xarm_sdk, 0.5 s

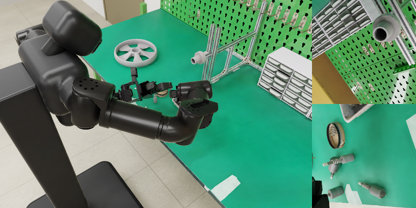R 479 -68 167, 3 74 -67, -94 24 22, 20. L 492 -17 184, 85 -47 23, -42 -34 84, 11. Camera -158 -785 1059, 42 57 -71, 81 -59 0
right.set_servo_cartesian([478.5, -68.0, 167.3, 161.5, 45.2, -117.8])
right.set_gripper_position(162)
left.set_servo_cartesian([492.1, -17.4, 184.5, 74.8, -29.2, 68.5])
left.set_gripper_position(91)

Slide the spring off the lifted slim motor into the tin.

right.set_servo_cartesian([486.3, -89.1, 156.4, 159.9, 43.2, -123.5])
right.set_gripper_position(0)
left.set_servo_cartesian([498.0, 32.4, 199.2, 77.3, -31.2, 66.4])
left.set_gripper_position(0)
